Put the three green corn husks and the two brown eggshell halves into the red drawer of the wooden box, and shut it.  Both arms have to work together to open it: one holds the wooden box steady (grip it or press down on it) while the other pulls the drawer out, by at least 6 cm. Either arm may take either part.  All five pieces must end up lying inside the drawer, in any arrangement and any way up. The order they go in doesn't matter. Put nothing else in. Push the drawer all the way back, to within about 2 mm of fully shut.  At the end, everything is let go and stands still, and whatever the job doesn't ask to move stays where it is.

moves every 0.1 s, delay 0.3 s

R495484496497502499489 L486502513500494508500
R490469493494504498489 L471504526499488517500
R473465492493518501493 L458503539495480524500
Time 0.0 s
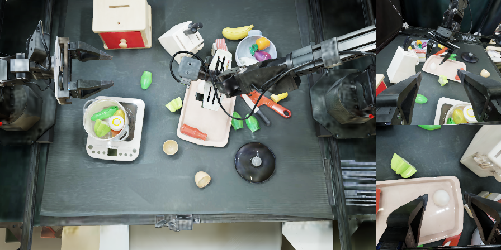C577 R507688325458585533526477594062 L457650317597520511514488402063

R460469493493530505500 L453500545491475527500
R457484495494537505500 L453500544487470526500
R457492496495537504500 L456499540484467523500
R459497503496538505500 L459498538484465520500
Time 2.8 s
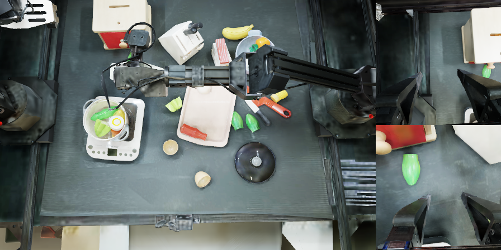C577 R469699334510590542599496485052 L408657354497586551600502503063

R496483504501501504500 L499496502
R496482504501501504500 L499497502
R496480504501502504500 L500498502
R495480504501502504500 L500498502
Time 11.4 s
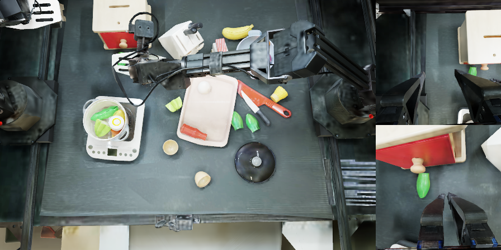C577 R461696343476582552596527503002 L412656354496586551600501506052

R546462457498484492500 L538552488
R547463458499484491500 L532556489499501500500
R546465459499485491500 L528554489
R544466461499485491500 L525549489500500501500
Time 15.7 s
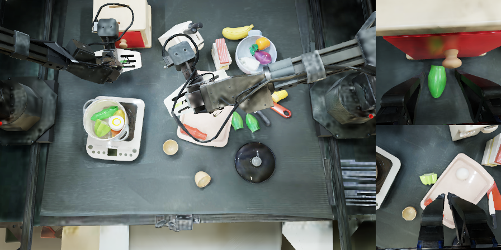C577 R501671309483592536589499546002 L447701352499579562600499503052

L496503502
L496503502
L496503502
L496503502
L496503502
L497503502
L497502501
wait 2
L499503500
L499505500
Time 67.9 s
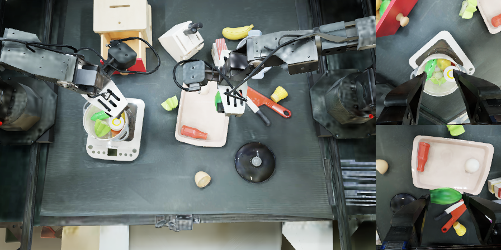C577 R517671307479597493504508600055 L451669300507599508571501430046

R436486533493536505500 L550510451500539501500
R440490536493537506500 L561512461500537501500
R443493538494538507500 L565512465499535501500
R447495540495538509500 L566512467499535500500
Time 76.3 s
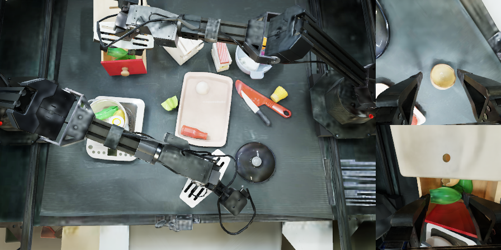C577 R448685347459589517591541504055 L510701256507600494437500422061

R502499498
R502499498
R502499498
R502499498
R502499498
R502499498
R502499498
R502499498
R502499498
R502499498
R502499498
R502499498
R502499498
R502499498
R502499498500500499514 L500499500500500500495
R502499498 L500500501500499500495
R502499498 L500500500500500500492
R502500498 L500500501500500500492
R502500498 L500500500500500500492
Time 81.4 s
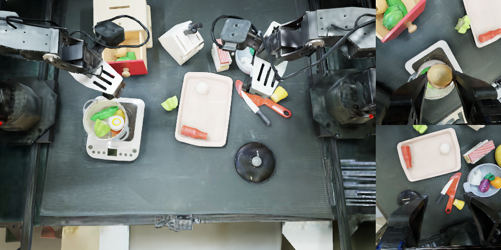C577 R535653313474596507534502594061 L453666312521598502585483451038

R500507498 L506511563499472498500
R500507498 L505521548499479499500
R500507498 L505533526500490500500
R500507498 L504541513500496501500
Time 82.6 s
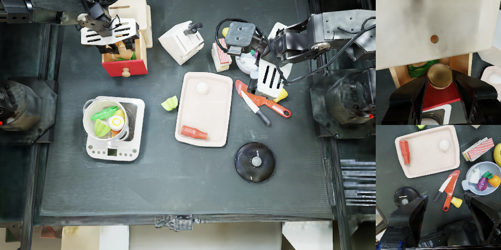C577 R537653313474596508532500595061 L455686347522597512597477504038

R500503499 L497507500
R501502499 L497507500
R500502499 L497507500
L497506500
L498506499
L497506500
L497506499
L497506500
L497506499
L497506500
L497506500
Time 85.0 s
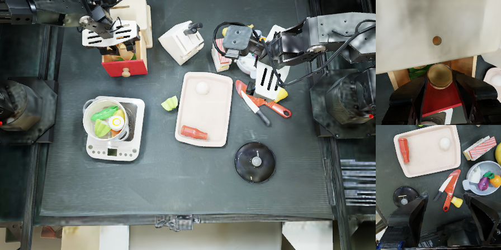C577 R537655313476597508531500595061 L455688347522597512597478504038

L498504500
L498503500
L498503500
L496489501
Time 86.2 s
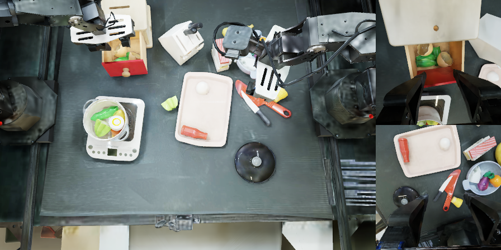C577 R537655313476597508531500595061 L453674342512596526599486506048

L500526479534501517500
L500531497523501511500
L499533511513501506500
L499529519505500502500
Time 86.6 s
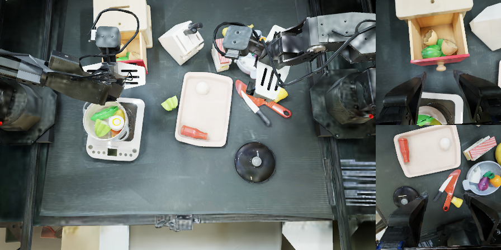C577 R537655312476597508531500595061 L454677329494581559600505502048

L496528521502499502500
L496517514
L497508509
L497503505
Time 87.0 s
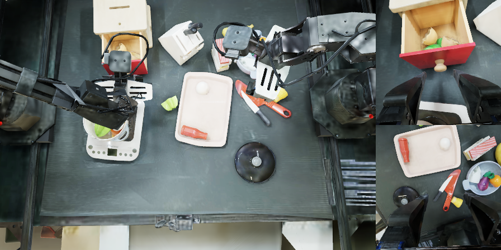C577 R537655312476597508531500595061 L454689329488567573599514503048

L497502504
L496502504
L496502504
L497501503
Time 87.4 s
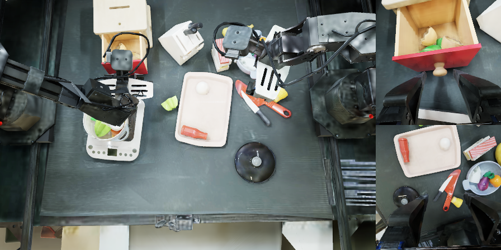C577 R537655312476597508531500595061 L454692331488568573599514503048

L498500503
L498500503
L498500503
L498500503
L498500503
L498500502
L499500502
L499500502
L499500502
L499500502
L499500502
L499500502
L499499502
L499499502
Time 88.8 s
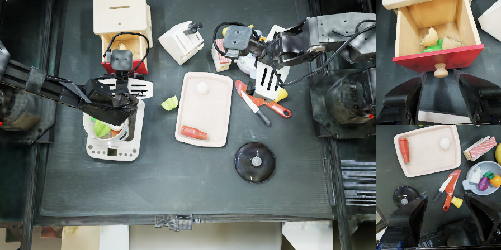C577 R537655312476597508531500595061 L453692332487567573599515504048

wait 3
L503500506501498500500
L508500512500495500500
L507500523500495500500
L504499529
L502499533
L502499534
L501499534
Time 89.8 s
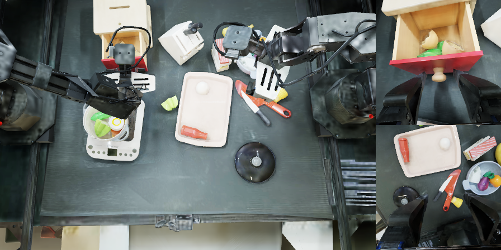C577 R537655312476597508531500595061 L454692338483566573598516509048

L500499534
L500498530
L500498527
L500498520
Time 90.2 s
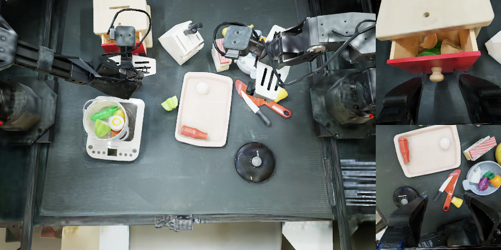C577 R537655312476597508531500595061 L453693349482566573598516510048

L501498515
L501498512
L501497513
L500497511
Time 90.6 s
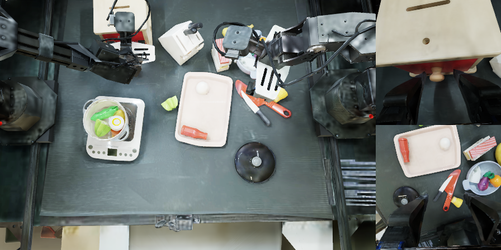C577 R537655312476597508531500595061 L453693358482566573598516510048

L499497508
L500497505
L501497504
L501495491
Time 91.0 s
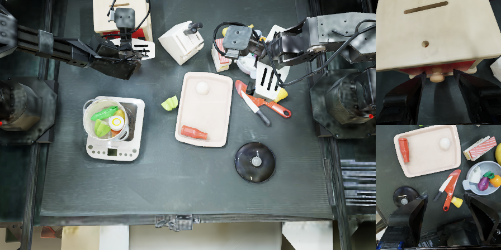C577 R537655312476597508531500595061 L453693360483567573598516508048

L502493479
L500477470
L500463465
L497452469
L494449472
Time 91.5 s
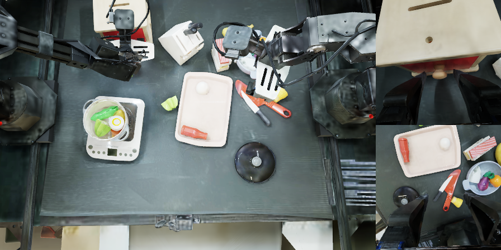C577 R537655312476597508531500595061 L452693359481566572598517510048

L496455478
L499463482
L502478489
L504488493
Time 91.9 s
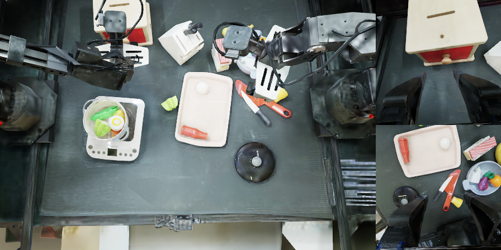C577 R537655312476597508531500595061 L450677348481566573598517510048

L505493495
L506495496
L506495496500502498500
L506495496500502498500
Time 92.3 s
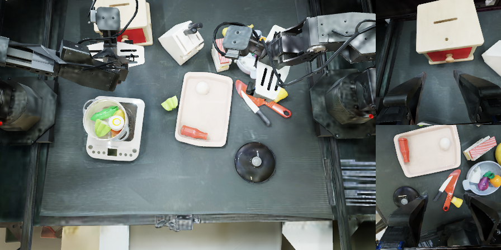C577 R537655312476597508531500595061 L449671345481566573598517510048

L506495496500502498500
L506495497500502498500
L505495497
L505495497
L505496497
L505496497
L505496497
L505496497
L505496497
L505496497
L504497499
L503498499
L502499499
L502498500
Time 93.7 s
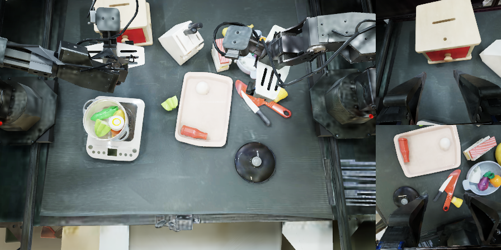C577 R537655312476597508531500595061 L450670344482566573598516509048

hold
hold
hold
hold
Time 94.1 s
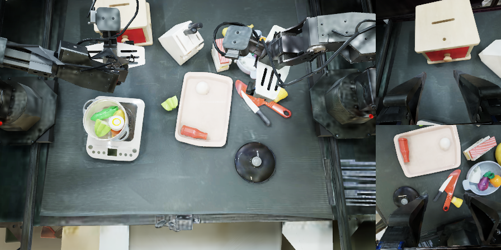C577 R537655312476597508531500595061 L450670344483566573598516509048

hold
hold
hold
hold
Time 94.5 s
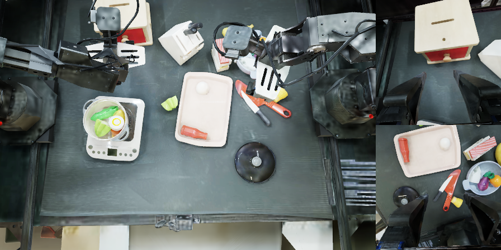C577 R537655312476597508531500595061 L450670344483566573598516509048

hold
hold
hold
hold
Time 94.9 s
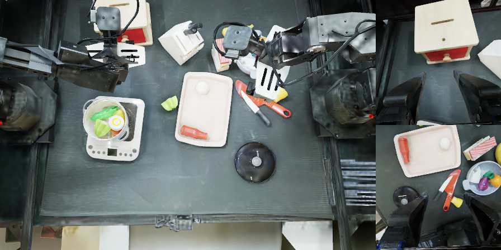C577 R537655312476597508531500595061 L450670344483566573598516509048

done
